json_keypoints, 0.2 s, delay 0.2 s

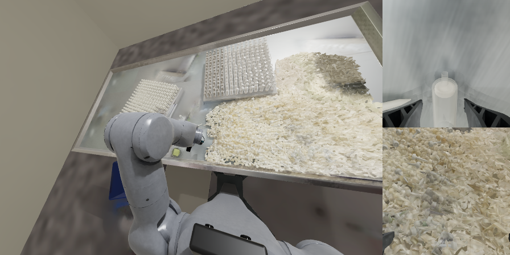R 250 -492 206, 69 42 -59, 51 -86 -1, 82. L 328 269 17, 5 37 -93, -99 11 0, 31. Camera 182 -4 725, 32 34 -88, 12 -94 -32
{"right": {"points": [167.2, -542.6, 277.1, 223.6, -448.2, 207.0, 276.1, -535.6, 205.8]}, "left": {"points": [322.8, 223.8, 128.3, 303.1, 271.5, 17.0, 353.9, 265.6, 17.2]}}

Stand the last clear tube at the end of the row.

{"left": {"points": [321.1, 206.1, 122.1, 314.6, 259.1, 13.8, 341.6, 255.7, 13.9]}}
